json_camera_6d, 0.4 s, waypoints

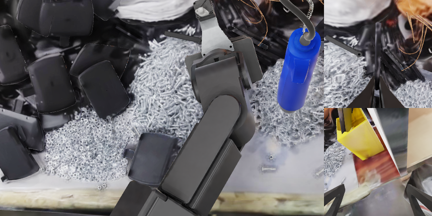R 362 158 1038, 9 -58 81, 89 42 20, 99. L 100 -83 1138, 12 -29 95, 94 -28 -20, 7. Camera 1139, -10 -27 -96
{"right": {"position": [0.362, 0.158, 1.038], "rotation": [0.451, -0.704, -0.548, 0.888, 0.416, 0.196], "gripper": 0.099}, "left": {"position": [0.100, -0.083, 1.138], "rotation": [-0.322, -0.916, -0.239, 0.940, -0.278, -0.199], "gripper": 0.007}}

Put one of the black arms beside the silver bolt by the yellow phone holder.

{"right": {"position": [0.363, 0.160, 1.040], "rotation": [0.451, -0.704, -0.549, 0.888, 0.416, 0.196], "gripper": 0.099}, "left": {"position": [0.082, 0.011, 1.107], "rotation": [-0.012, -0.952, -0.307, 0.918, 0.111, -0.381], "gripper": 0.000}}
